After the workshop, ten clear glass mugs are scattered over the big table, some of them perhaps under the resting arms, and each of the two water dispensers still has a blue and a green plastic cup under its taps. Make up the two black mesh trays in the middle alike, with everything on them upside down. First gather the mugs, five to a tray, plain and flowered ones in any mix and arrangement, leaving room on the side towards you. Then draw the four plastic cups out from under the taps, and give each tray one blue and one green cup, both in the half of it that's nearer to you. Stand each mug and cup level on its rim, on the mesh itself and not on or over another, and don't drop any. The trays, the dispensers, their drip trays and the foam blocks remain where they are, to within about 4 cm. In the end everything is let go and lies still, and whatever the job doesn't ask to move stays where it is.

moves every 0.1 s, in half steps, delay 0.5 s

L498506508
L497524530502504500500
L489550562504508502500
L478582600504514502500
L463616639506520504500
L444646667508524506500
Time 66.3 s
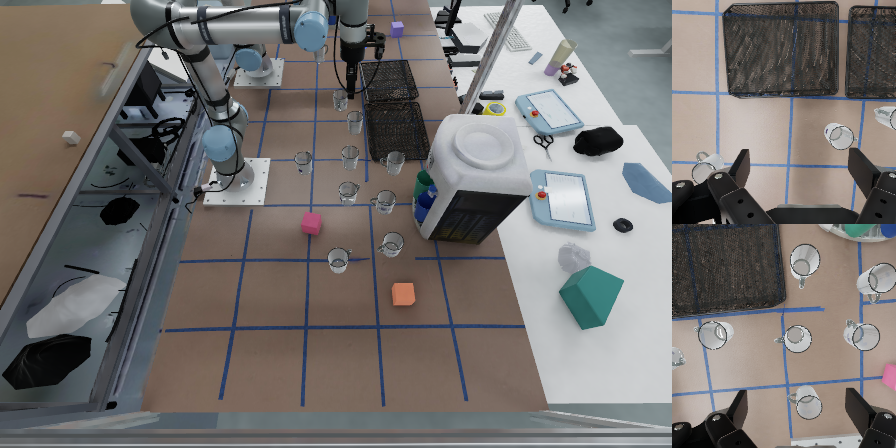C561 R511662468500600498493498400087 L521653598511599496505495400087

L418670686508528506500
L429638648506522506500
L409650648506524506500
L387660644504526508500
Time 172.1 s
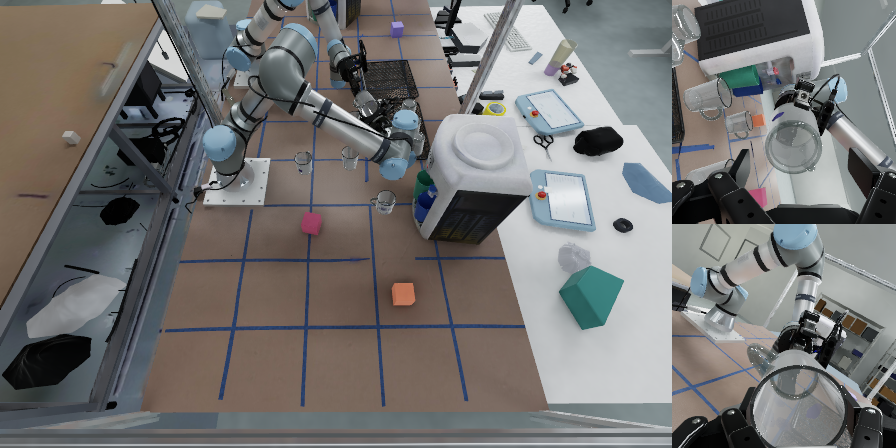C561 R528691491465503594579447531074 L524690505535500406480402493087

hold
hold
hold
hold
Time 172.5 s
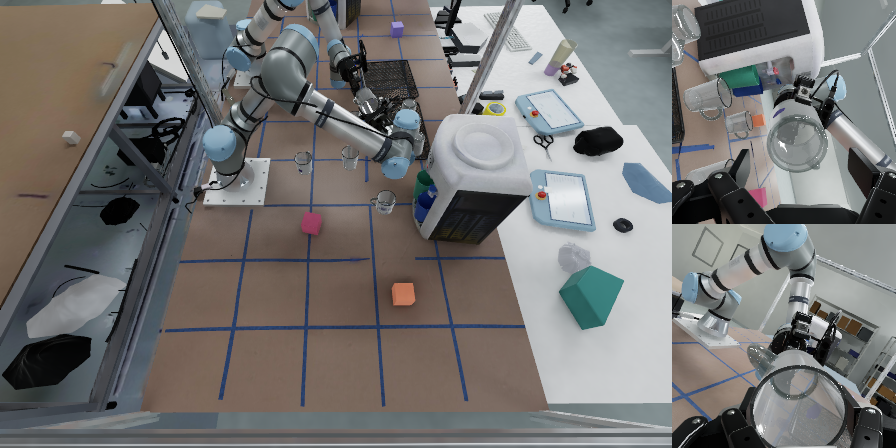C561 R528690493466500594581450530074 L524690505535500406480402493087

hold
R496500510 L504500490
R492500520 L506500480
R489500532 L509500472
R489498532 L509500470
R489498528 L509502474
R492498522 L508502478
R494498514 L504502486500500500460
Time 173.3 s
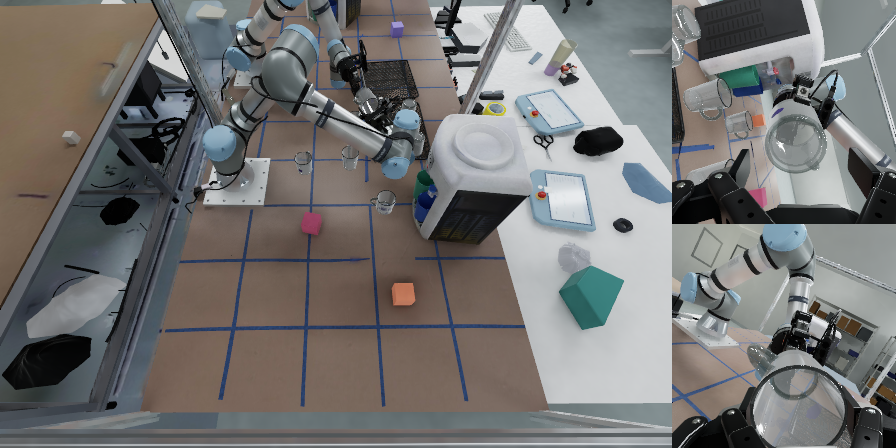C561 R528690494466500594581450530074 L524690505535500406480402493087

R496498508 L502502492500500500460
R498496504 L500502496500500500460
hold
L500500498500500500460
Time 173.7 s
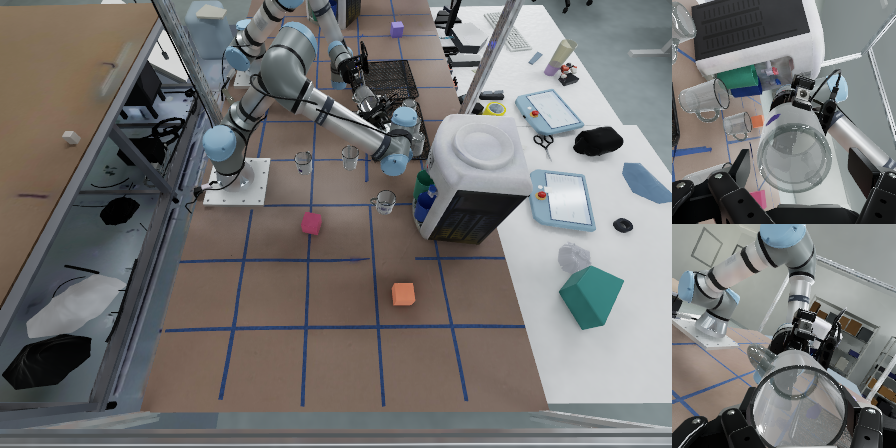C561 R527691497466500594581450530074 L525690502535500406480402493087

R500500500 L500500500500500500460
L500500500500500500460
L500500500500500500460
hold
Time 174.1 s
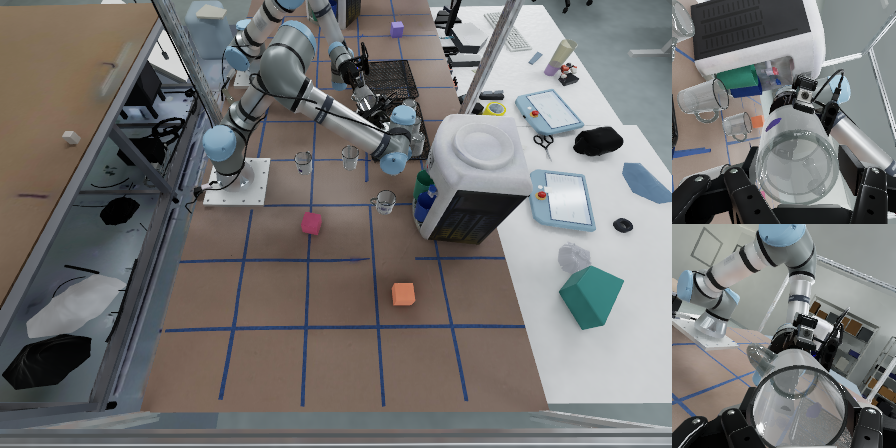C561 R526691499466500594581450530073 L526690501535500406480402493069

R500500500500500500514
R500500498500500500514
R504500488500500500514 L496500510
R509500476500500500514 L492500522
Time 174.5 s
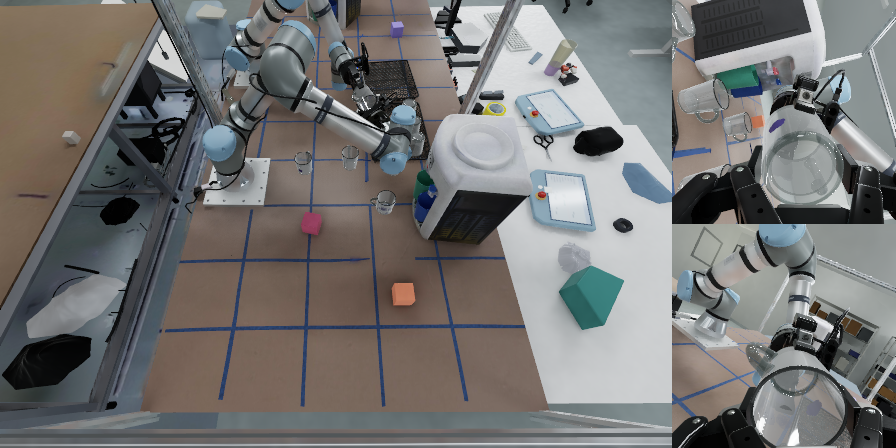C561 R526691499466500594581450530073 L526690501535500406480402493066

R513500466500500500514 L487500532
R517500458 L485498540
R517500454 L487500542504500500490
R517500454 L491504544508500500490
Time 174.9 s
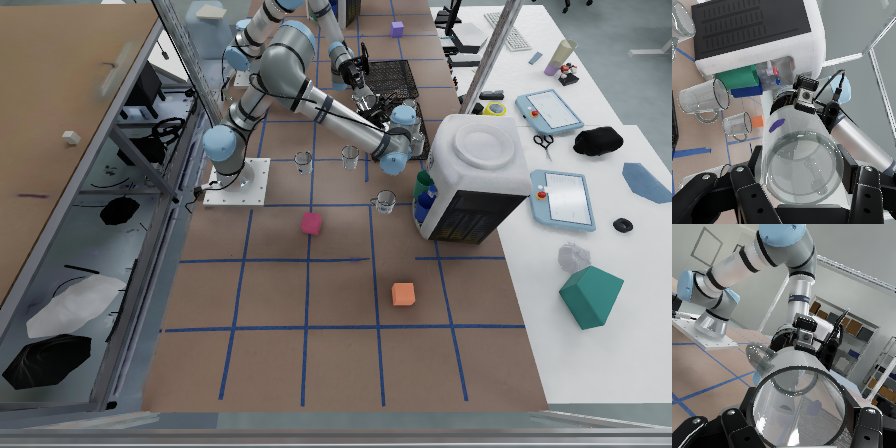C561 R526691499466500594581450530074 L526690501535500406480402493066

R515502452494500488500 L505510536520500498490
R515506452487500476500 L517518530528500499490
R513510454479498462500 L526522521536502497490
R513512456475496451500 L532526517540502499490
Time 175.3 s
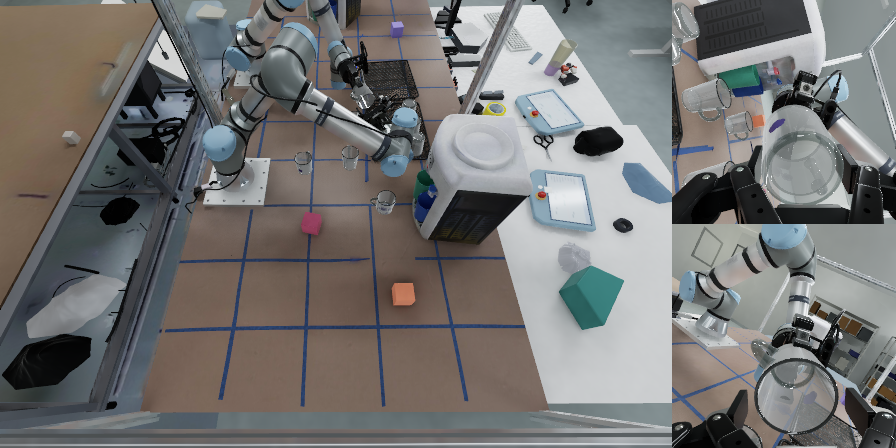C561 R528691495466500594581450530087 L525690504535500406481402493066

R509514458471494445500 L534526513542504499490
R509514458469492443500 L536528513544504499490
R509514460469490441500 L536528511544504499490
R509514460469488441500 L536530511544506499490
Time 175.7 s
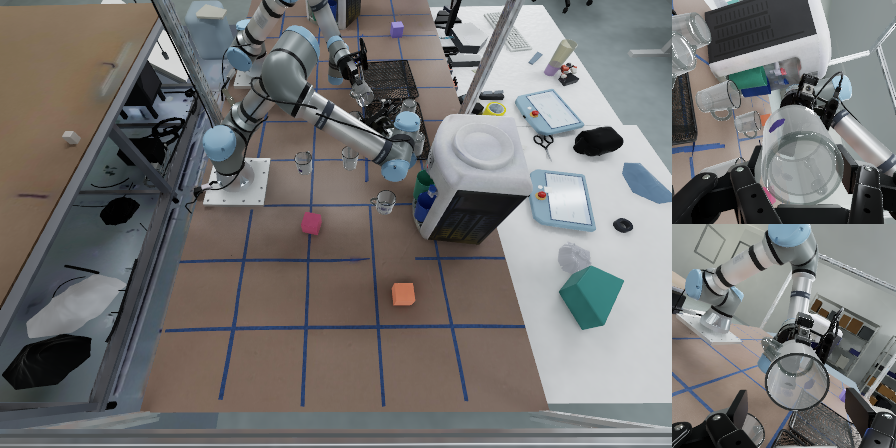C561 R529691490466503594579447531087 L525692508535506406480403486066

R509514460467484441500 L536530511544506499490
R509516460467482443500 L536528511544508499490
R509516460467480443500 L536526511544508497490
R509516460467478445500 L536526511544508499490
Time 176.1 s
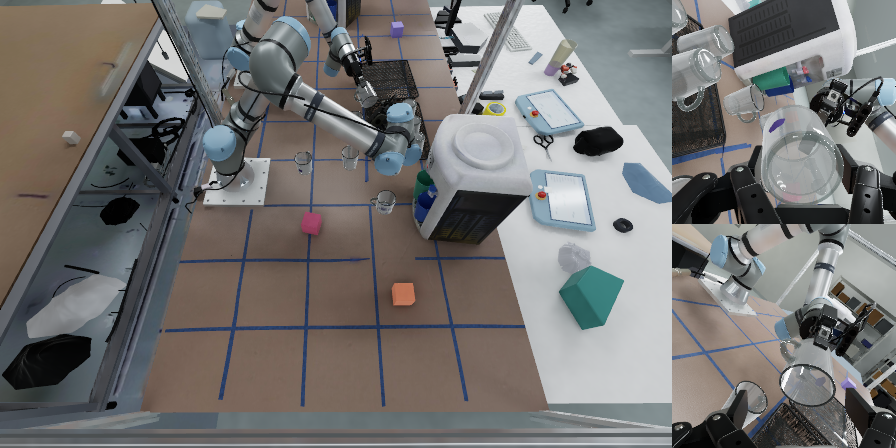C561 R531693485466521592566436539087 L529695510534522409479407470066

R509514462465476445500 L536526511544510499490
R509514462465474447500 L536526511544510499490
R509514462465472449500 L536526511544510499490
R509514460465470449500 L536524511544510501490
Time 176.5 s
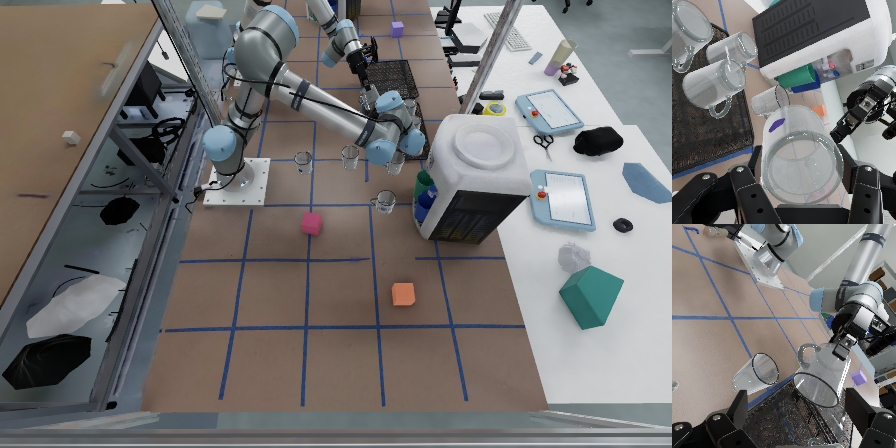C561 R531695480468541585546428552087 L534699511532538413478414454066

R509514460463468451500 L536524511544512501490
R509514460463466453500 L536524511544512501490
R507514460461464455500 L538524511542514503490
R507514460461462457500 L538524511542514503490
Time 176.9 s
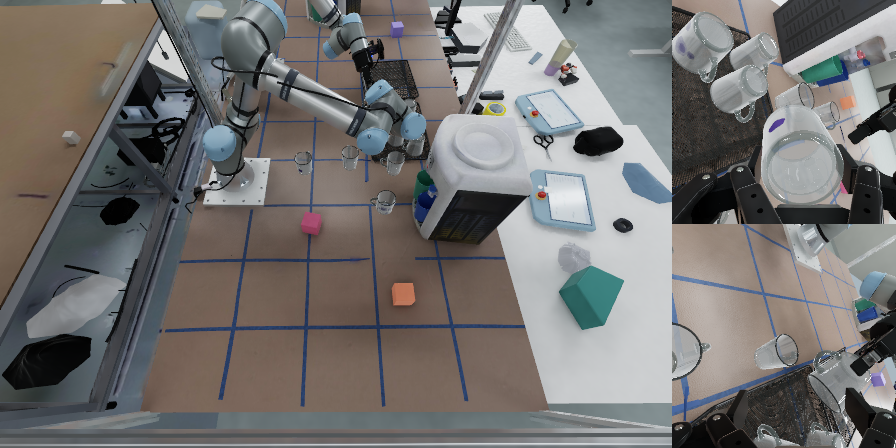C561 R532697476472560575524428566087 L539702513529554421476424440066

R509514460461462459500 L538526511542514503490
R509514458461460459500 L536530511542514503490
R509514456461460463500 L536530511542514505490
R509514454459458465500 L536528511542514505490
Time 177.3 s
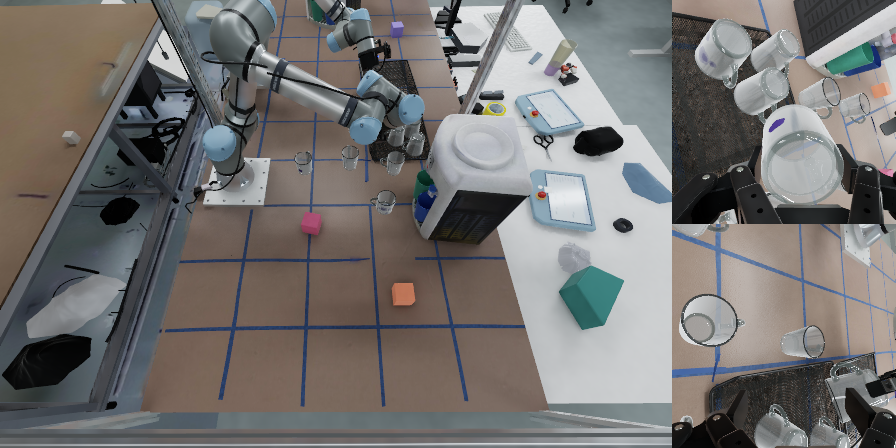C561 R533699471477575562500437577087 L543706514526567431474436428066

R509514454461460469500 L538528511542514507490
R511514452461460471500 L538528511542516507490
R511514452465464475500 L538528511542516507490
R511514452468466479500 L538530511540516507490
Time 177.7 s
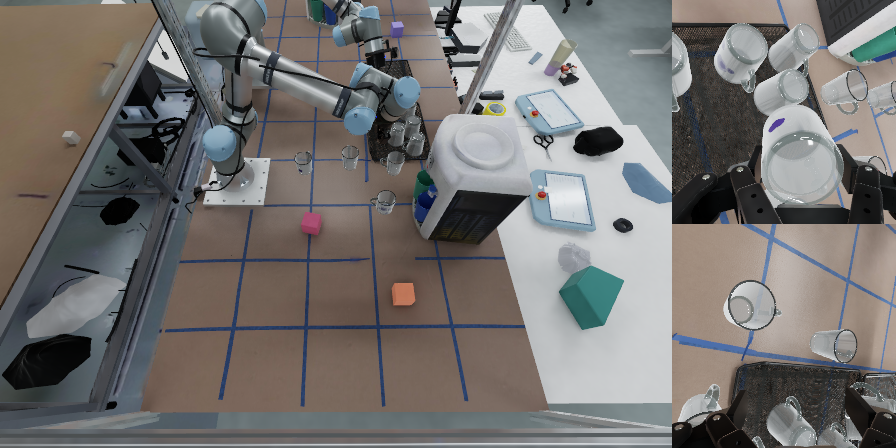C561 R534702466483588545477452585087 L548708515521579442470449419066

R511514452470468481500 L536530511540516507490
R509514452472472485500 L536530511538516509490
R509514452474474487500 L534532511538516509490
R509514454478478488500 L534532511538516509490
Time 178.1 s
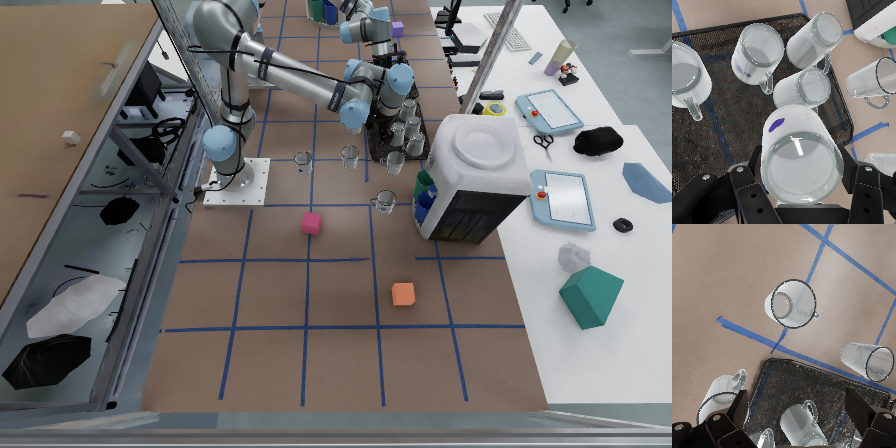C561 R535704461489595528457470585087 L553712517516588456466463413066

R509514454480480490500 L532534511536516509490
R509514454484484492500 L532536509534516509490
R509514454486486492500 L530536509532514509490
R509516454488488494500 L526538507528512509490
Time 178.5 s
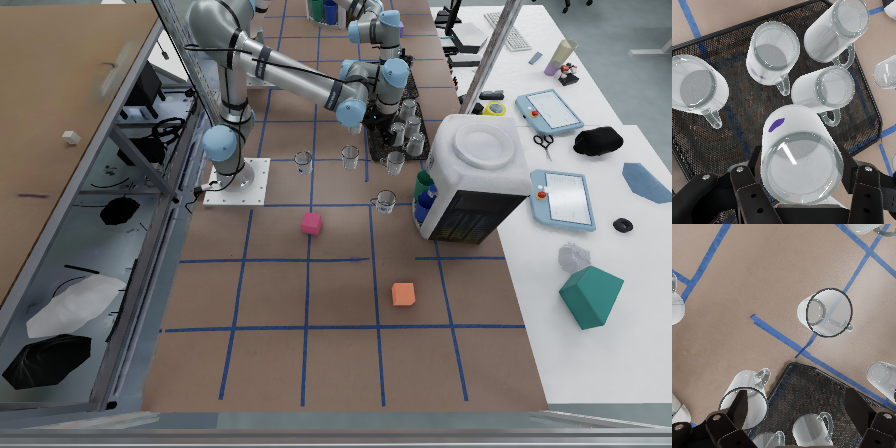C561 R537706455494599514444485582087 L557715518511595471461477411066

R509516452492492496500 L522542508524512509490
R509518452494494498500 L520544506520510508490
R507518452496496498500 L518546506518508508490
R507518452 L512544504514506506490
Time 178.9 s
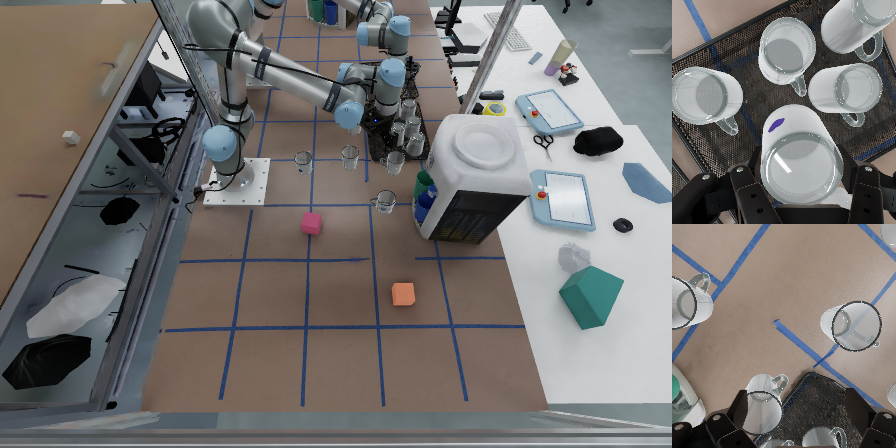C561 R538708450498600505437495577087 L561719519506599485456489411066

R507518452 L508540502508504504490
R509518452 L504538502
R509518452 L502536500
R509518452 L500536500
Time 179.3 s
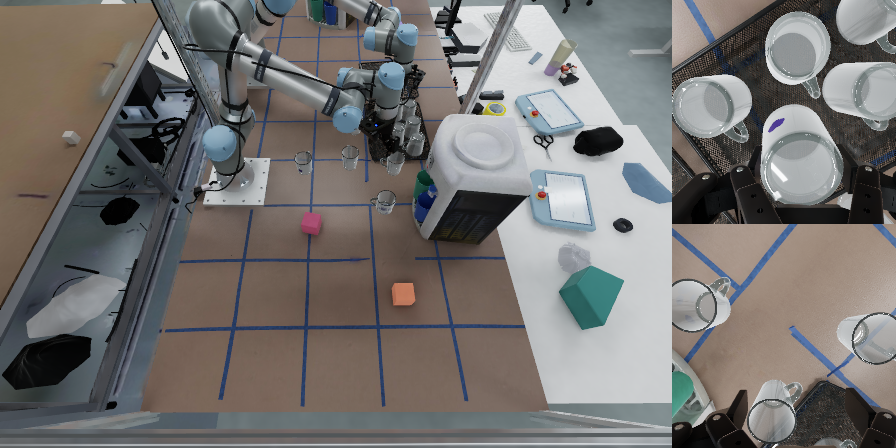C561 R539709444500600501434499575087 L564724520502600495452497412066

R509518452 L500536500
R509516454 L498538500
R509516454 L498530500502500500516
R509516454 L498524500502500500516
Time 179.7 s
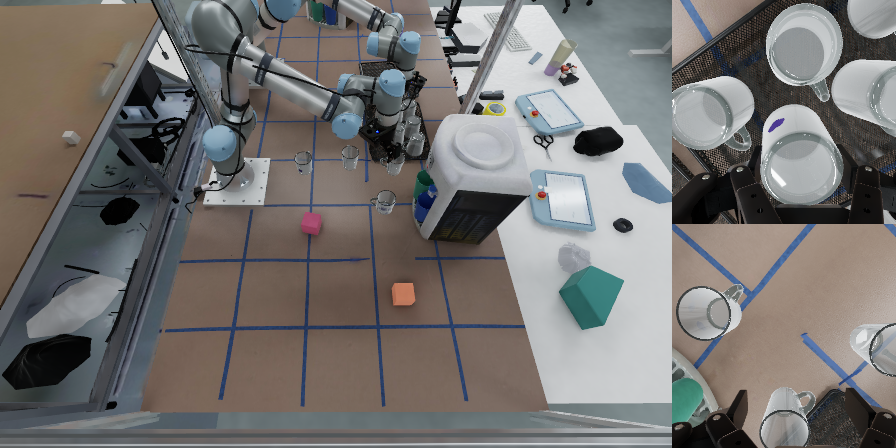C561 R540712438500600500433500574087 L566729521500600499450499413066

R509516454 L498518500502500500516
R509516454 L498512500500500500516
R511516454 L500498502500500500513
R511516452 L498486502
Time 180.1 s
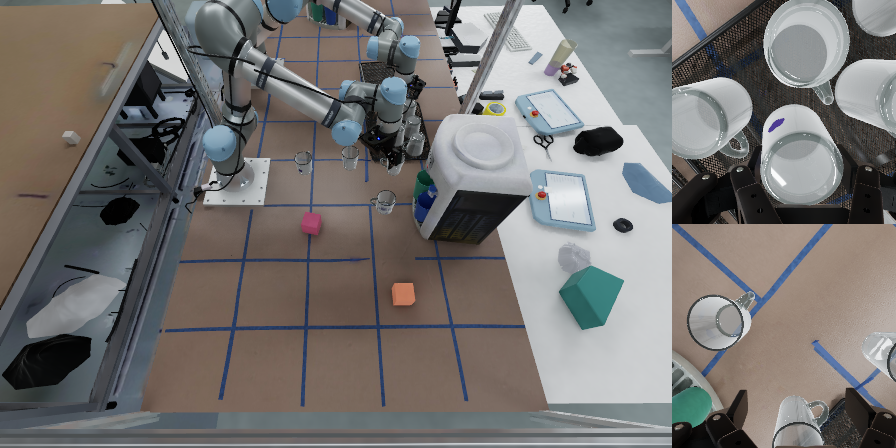C561 R541714433500600500433500574087 L566733520500600499450499413066

R511516452 L498474502
R511516452 L498462502
R511516452 L502452500
R509516452 L502450500
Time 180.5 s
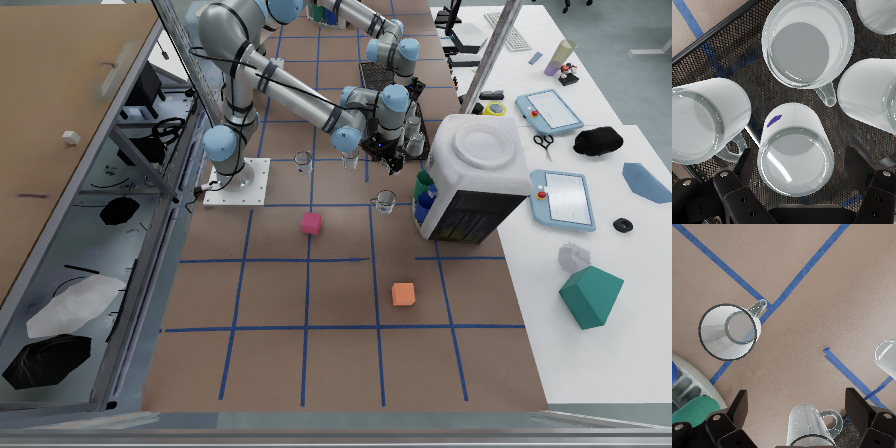C561 R542716428500600500433500574087 L566734520500600500450500413082

R509516454 L502450500
R509514458 L502454500
R507512464 L500460500
R507510468 L500464500
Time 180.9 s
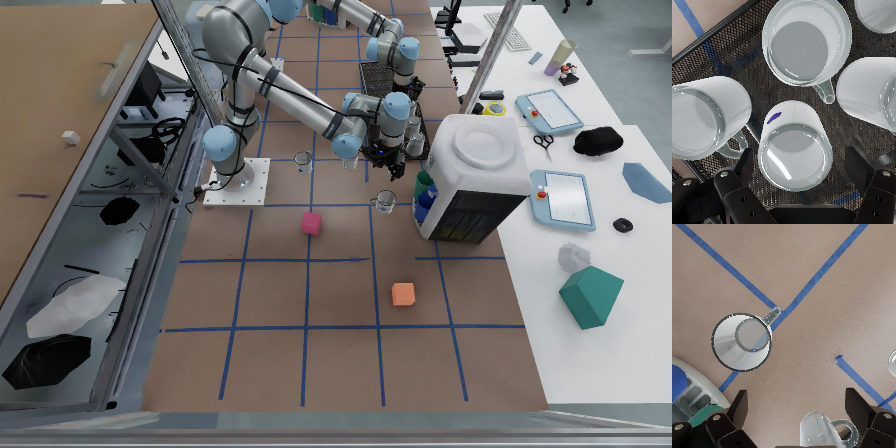C561 R543718423500600500433500574087 L566732521500600500450500413081

R507508470 L500466500
R507508472 L500468500
R507508474 L500468500
R505508476 L500470500
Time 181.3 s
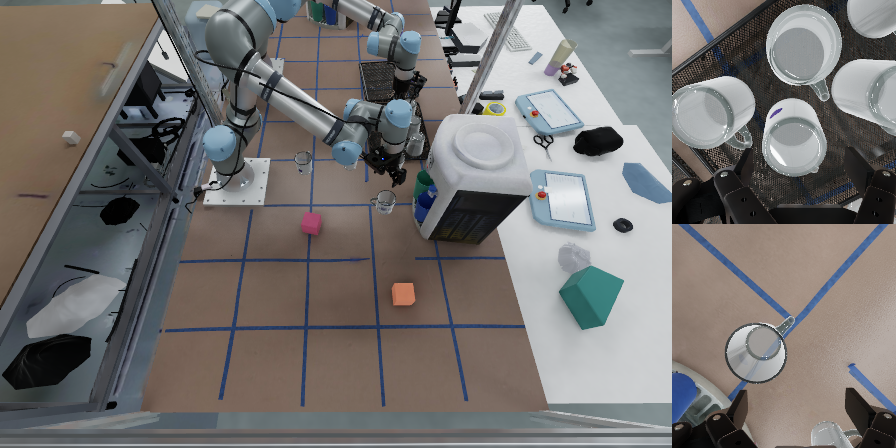C561 R544720417500600500433500574087 L566726521500600500450500413081

R506508478 L500472500
R506506478 L500474500
R506506480 L500476500
R504504482 L500478500
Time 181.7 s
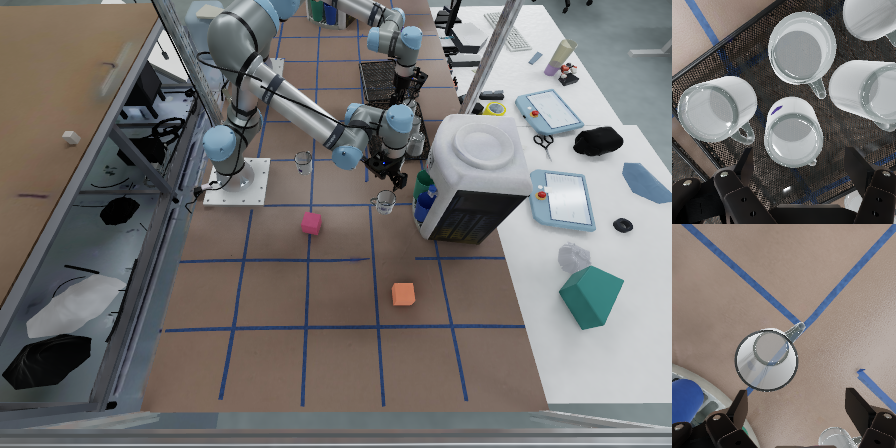C561 R544721414500600500433500574087 L566723521500600500450500413081

R504504484 L500480500
R504504484 L500482500
R504502486 L500484500
R504502488 L500484500
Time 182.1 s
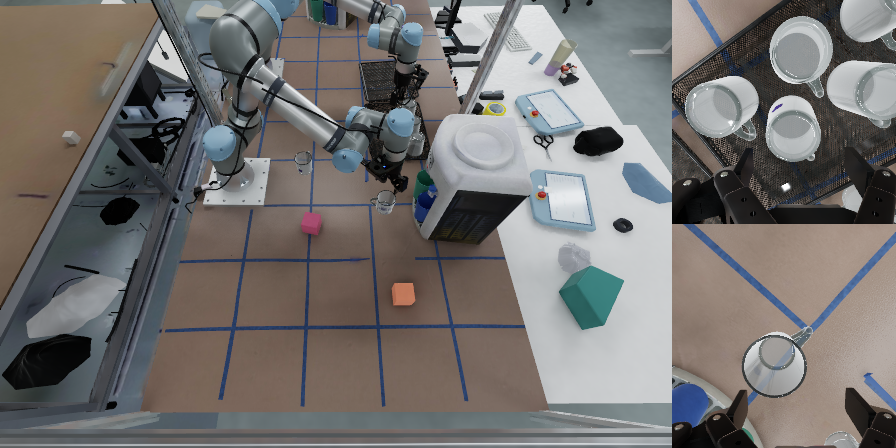C561 R545722411500600500433500574087 L566720521500600500450500413081

R504502488 L502486500
R504502490 L502486500
R504502490 L500486500
R502502490 L500486500
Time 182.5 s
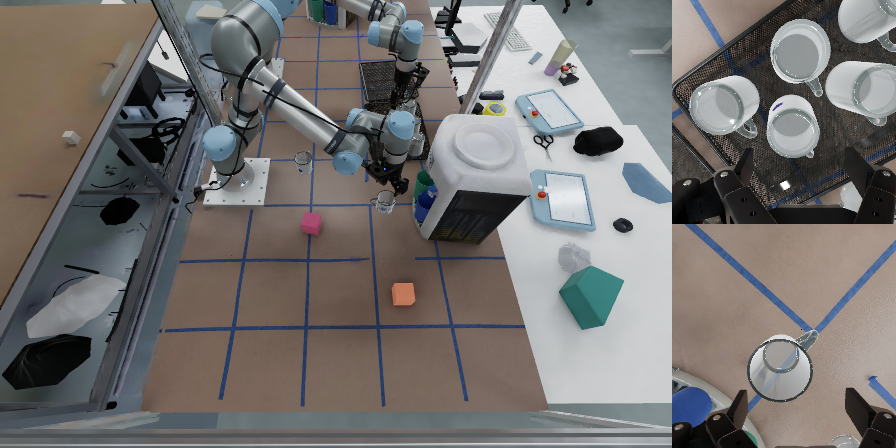C561 R545723410500600500433500574087 L566718521500600500450500413081

R502502490 L500486500
R502502490 L500486500
R504502490 L500488500
R504502490 L500488500
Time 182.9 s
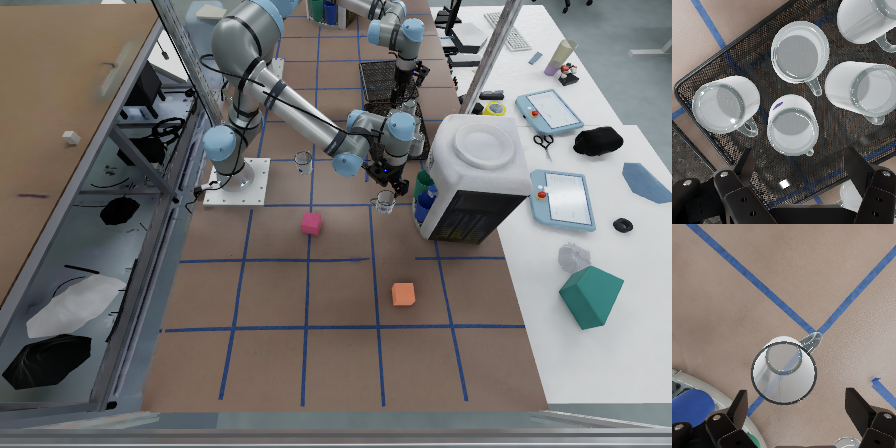C561 R545723409500600500433500574087 L566717521500600500450500413081

R504502490 L500488500
R504502490 L500488500
R502500492 L500488500
R502500494 L500490500
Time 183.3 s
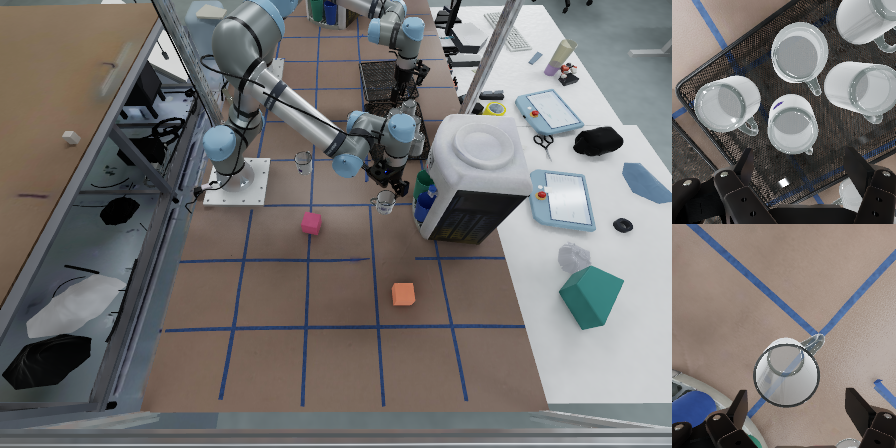C561 R545724408500600500433500574087 L566716521500600500450500413081

R502500494 L500492500
R502500496 L500494500
R502500496 L500496500
L500496500
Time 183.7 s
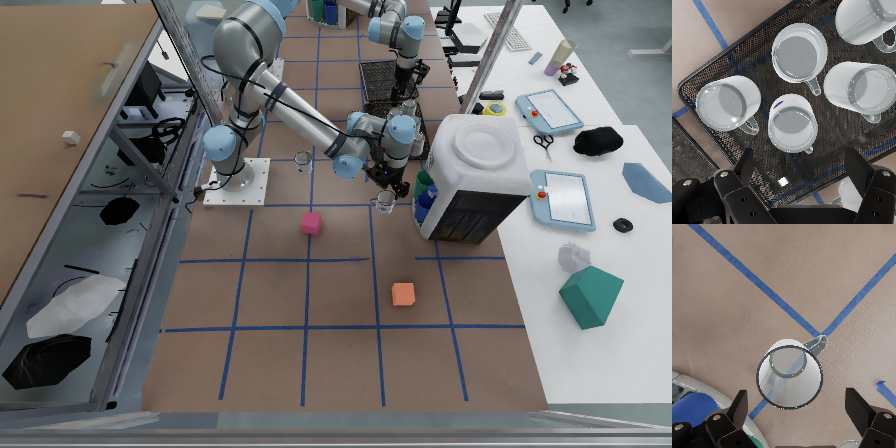C561 R546724407500600500433500574087 L566715521500600500450500413081

hold
hold
hold
hold
hold
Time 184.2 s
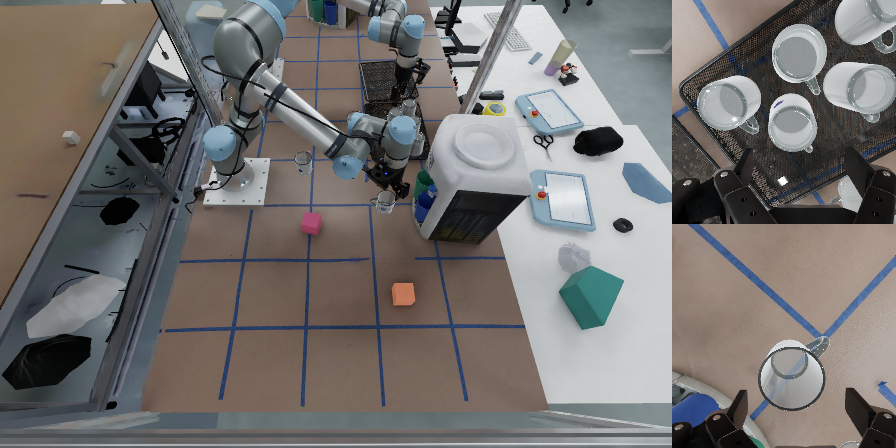C561 R546724406500600500433500574087 L566714521500600500450500413081

hold
R498510500 L498496504494504504500
R498522498 L494490508488506510500
R498534498 L490486514484510514500
R498542498 L488482518480512516500
R498546498 L488478518478512516500
R498548498 L488476518476514517500
R498548500 L488476520476514517500
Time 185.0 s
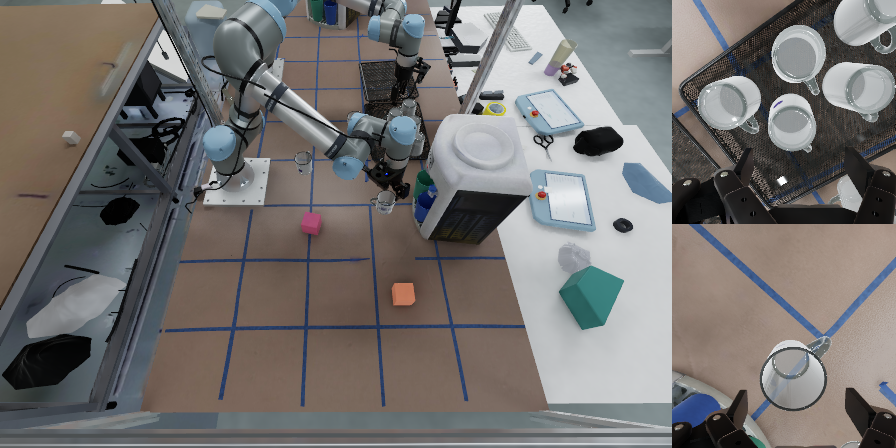C561 R546724406500600500433500574087 L566714521500600499450499414081

R498548500 L488476520476514517500
R498546500 L488474520474514517500
R498542500 L488474520474514517500
R498534500 L488478518478512514500
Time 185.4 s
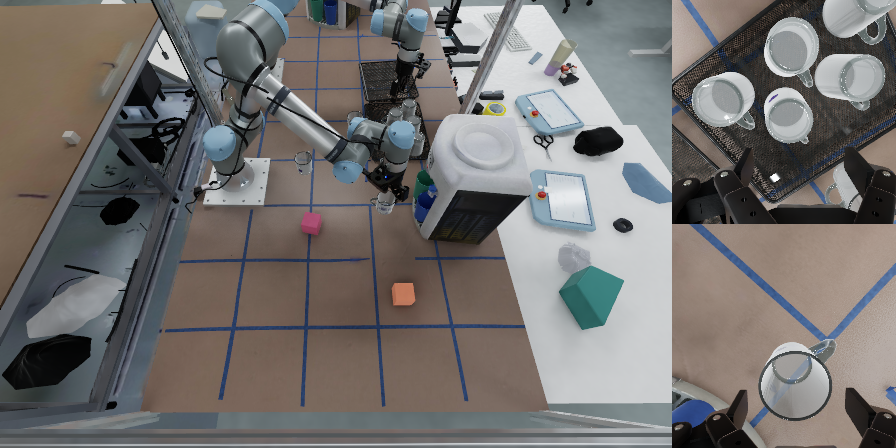C561 R546729406501600500433500574087 L564712523493599492446489416081

R498528500 L490480514480510510500
R498522500 L492484512484508508505
R498518500 L494486512484506508505
R498514502500500502460 L492484514482508510505
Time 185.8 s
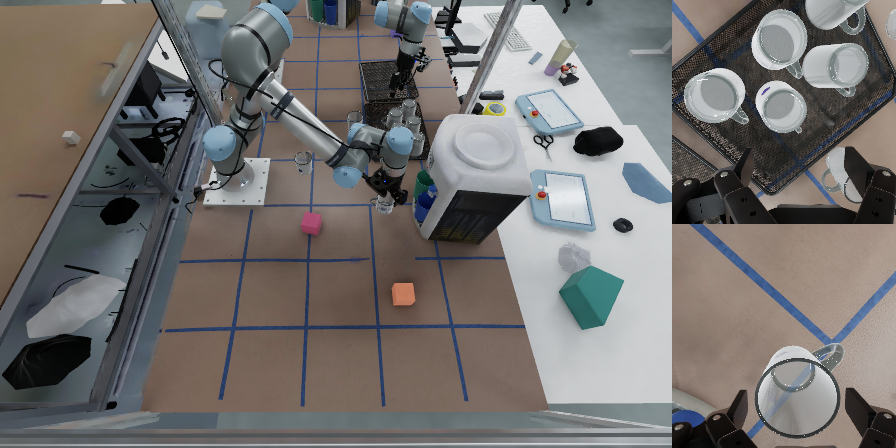C561 R546734405501600500433500574087 L563709525485597483443477421081

R498510502500500502460 L490482516480510512505
R498508502500500502460 L490478518476510513500
R498504500 L488478518476512513500
R498496502500500500460 L488478520474512513500
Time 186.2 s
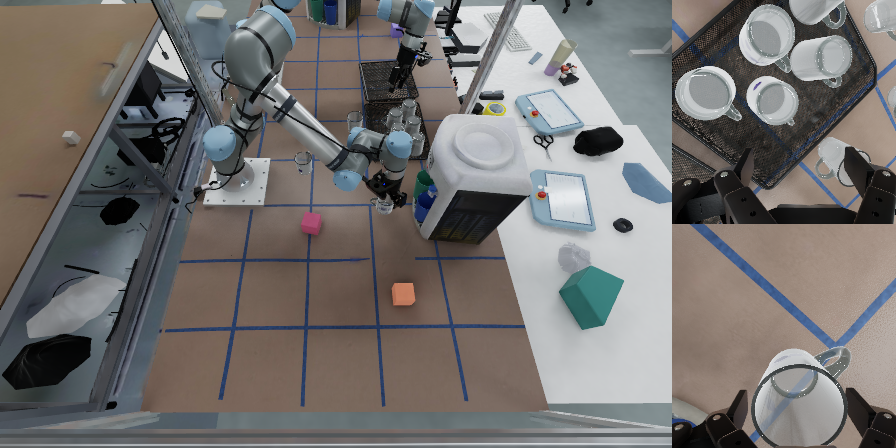C561 R546737405501600500433500574087 L561707527479595475441468426081

R498490502500500500460 L488478520474512513500
R498480502500500500460 L488478520472512513500
R498468502500500500460 L488478520472512515500
R500458500 L488480520472512515500
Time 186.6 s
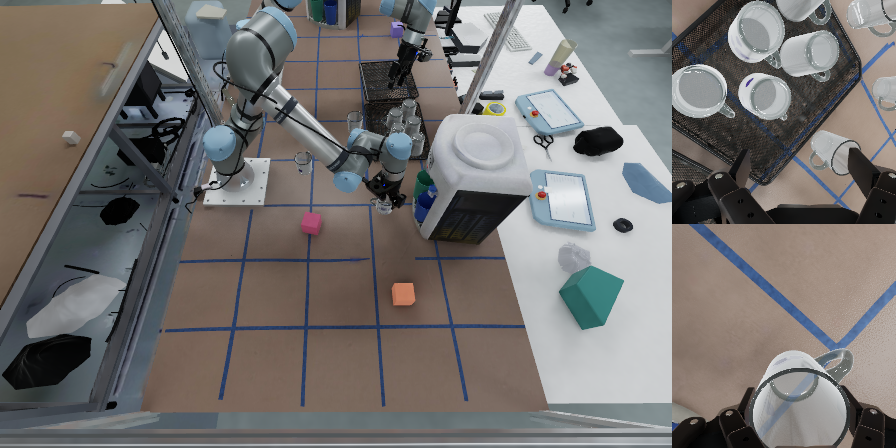C561 R546739405500600500433500574074 L560705529474591469440459431086

R502450500 L488482520472510515500
R498448500 L488482520472510513500
R496448500 L488482520472510513500
R490450500 L488482520470510513500
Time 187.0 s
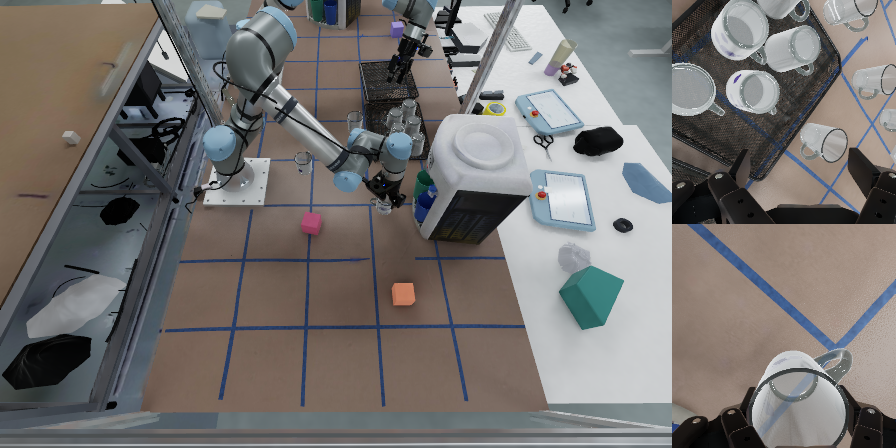C561 R546738406500600500433499574073 L559701531467586461439449439086

R486450500 L488480520470510513500
R480454500 L488480520470510513500
R476456501 L488480520470510513500
R468460501 L488480520470510511500
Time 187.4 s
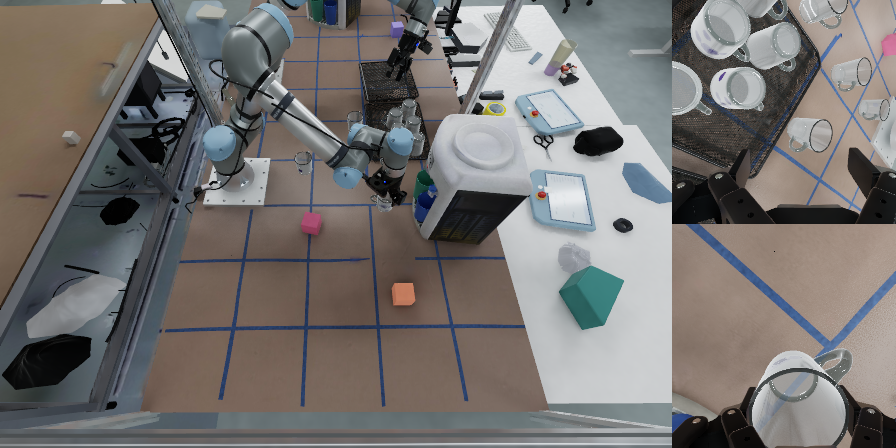C561 R545733406500600500433499574073 L557698533461579453440439449086

R464464503 L488482520470508511500
R462468503 L488482522470508511500
R460470503 L488482522470508511500
R460472503 L488480522470508511500
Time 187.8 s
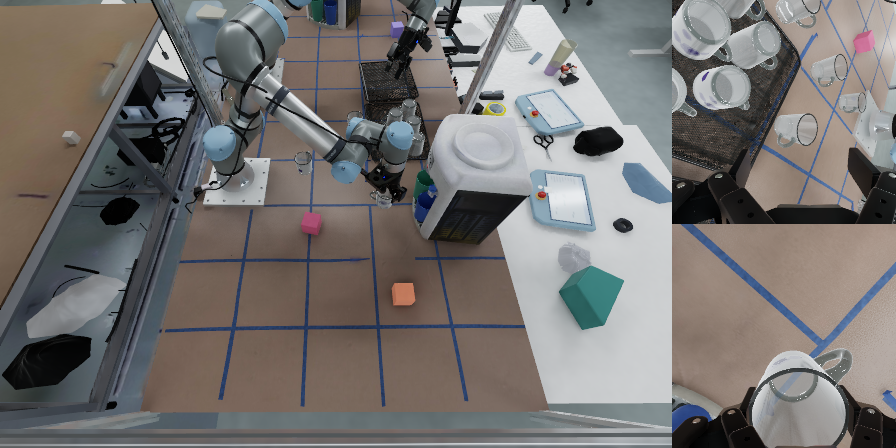C561 R544728406500600500433500574073 L555696536455570445441430459086

R458472503 L488480522470508511500
R458472503 L488480520470506511500
R458472503 L488480520470506511500
R458472503 L488478522466506511500
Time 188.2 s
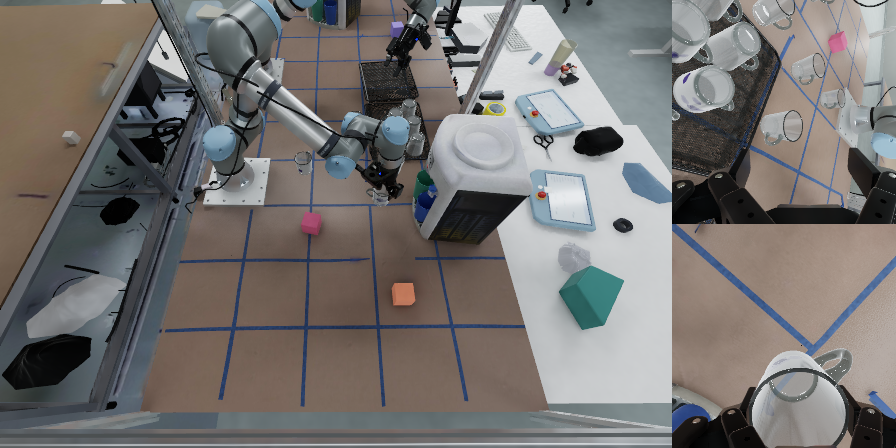C561 R540724406500600500433500574073 L554693538449561439443423471086

R458472503 L487476526462506513500
R460470503 L485474528458506513500
R462468503 L485472530456506513500
R462466503 L485470530456506513500
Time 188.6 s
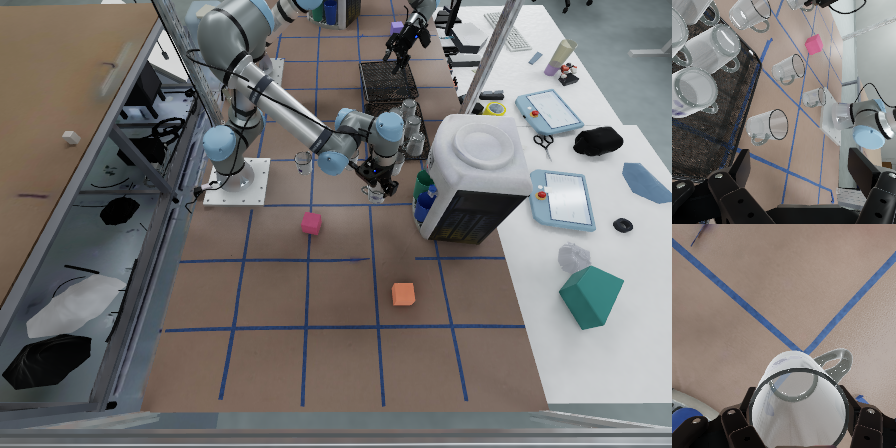C561 R535721407500600500433500574073 L552690541445551434445418483086

R462466503 L485468530454506513500
R464466503 L485468530454504513500
R464466503 L485468530454504513500
R464466503 L485468532454502513500
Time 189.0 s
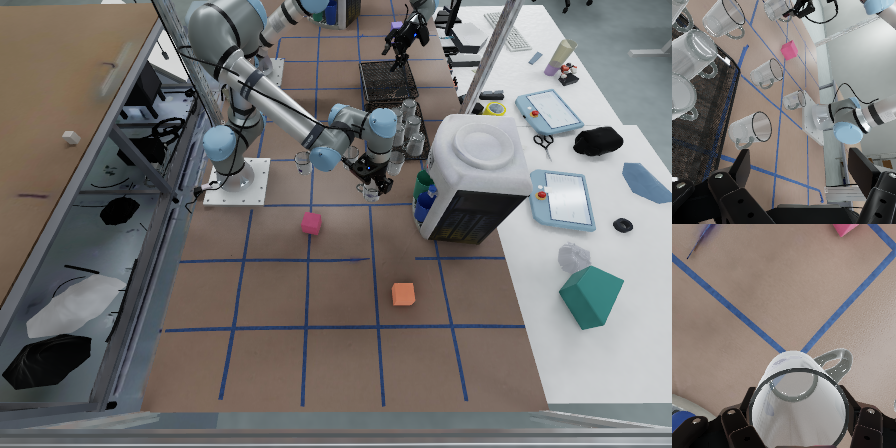C561 R531718407500600500433500574073 L550686544441538429449414497086

R464466503 L485468532454502513500
R472474503 L489478524466500509500
R480480500 L492486516476500507500
R488488500 L496494510486500504500
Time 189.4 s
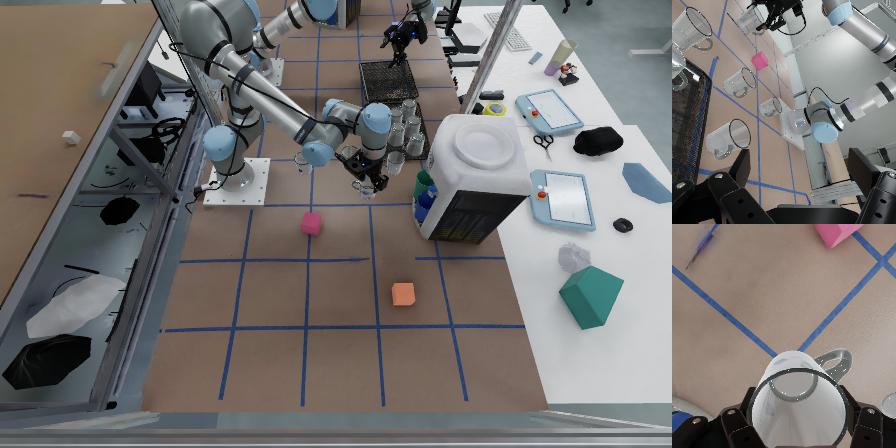C561 R526714407500600500433500574073 L548682547437521425454412514086

R494492500 L500500506492500502500
R496496500 L500504504
L500504502
L500504502
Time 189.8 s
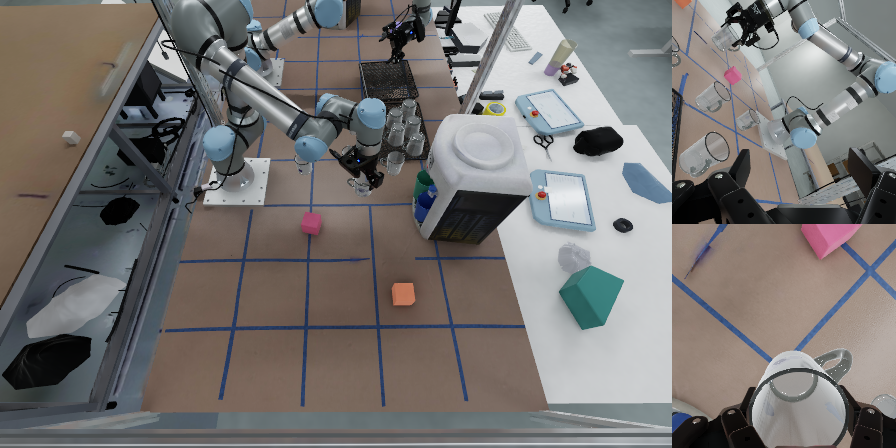C561 R522710408500600500433500574073 L546678551436504423458414530086

L500504500
hold
R504500502
R514502506500500496490
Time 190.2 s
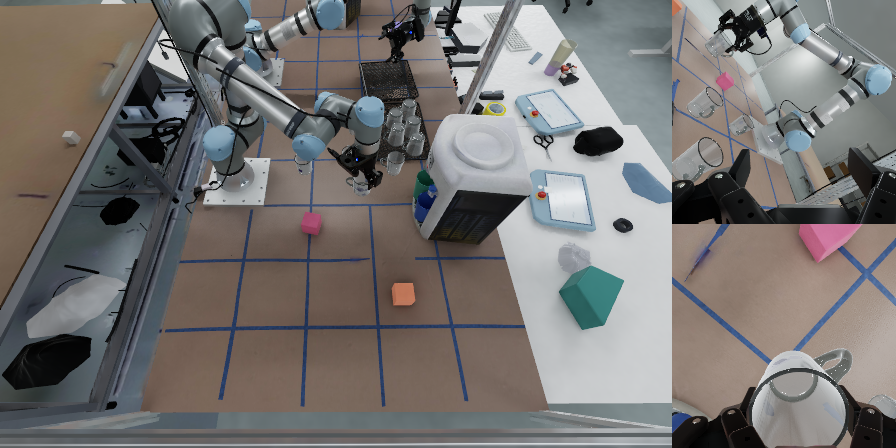C561 R521709408500600500433500574073 L546677552436500423459415534086

R528504511500500492490
R548506521500502486490
R569510533500502478490
R587512544499504472490
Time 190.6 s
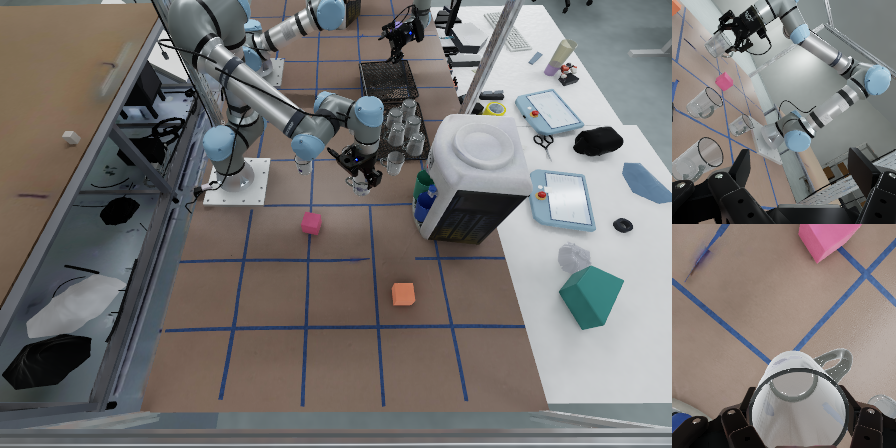C561 R521709408500600500433500574073 L546678552436499423459415535086

R605512556501504466490
R620510569503504460490
R632506585505502456490
R640502603507502452490
R643494619511500448490
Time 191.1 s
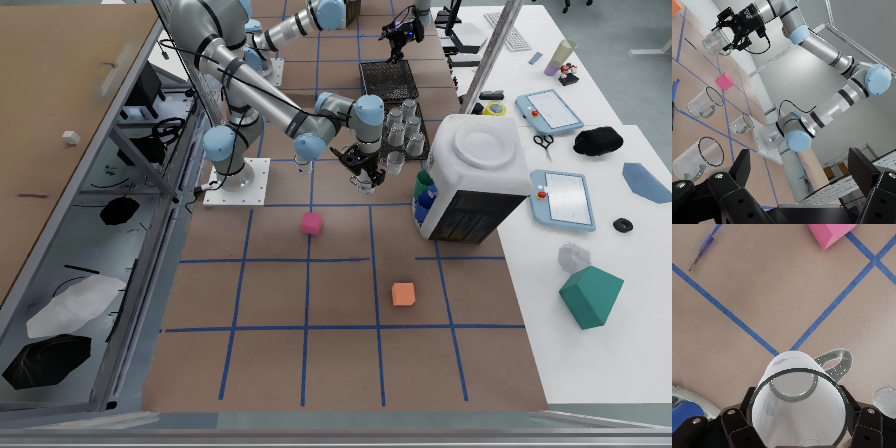C561 R526709410505600500433504575073 L546678552436500423459415534086

R643488637515498444490
R639480653519496442490
R632470671523494439490
R618462686525490439490
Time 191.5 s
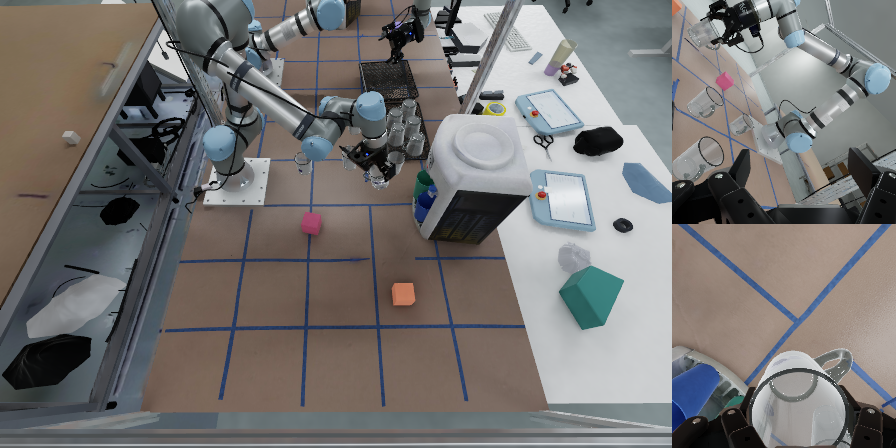C561 R540710417521598501436514576073 L546678552436500423459415534086

R602454700529488437490
R583446712533484439490
R563440723535482439490
R539434731537478441490
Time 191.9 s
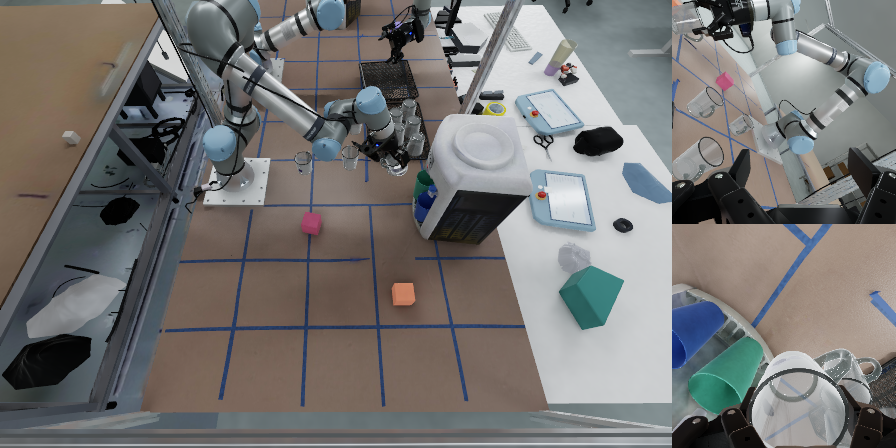C561 R557709432543590506440524576073 L546678552436500423459415534086

R515432734539474443490
R489430734541470447490
R467430731541468449490
R445432725541466453490
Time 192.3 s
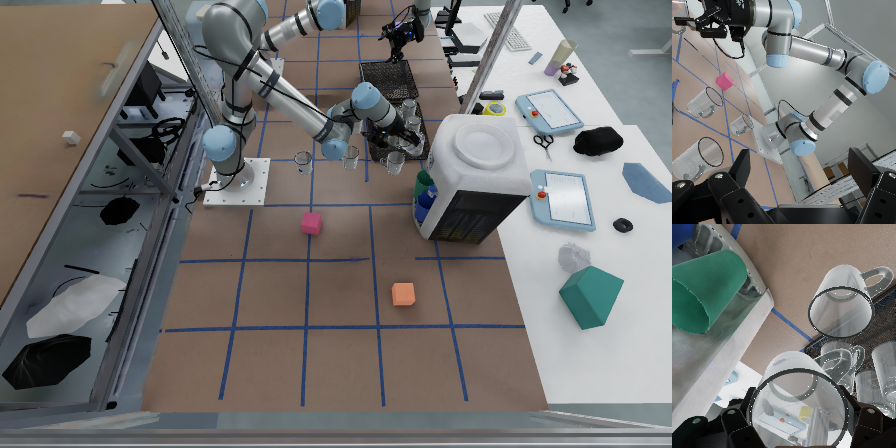C561 R570703455564575517444530577073 L546678552436500423459415534086

R425434716539464457490
R408438704537464459490
R394444690535462463490
R386450675533464467490
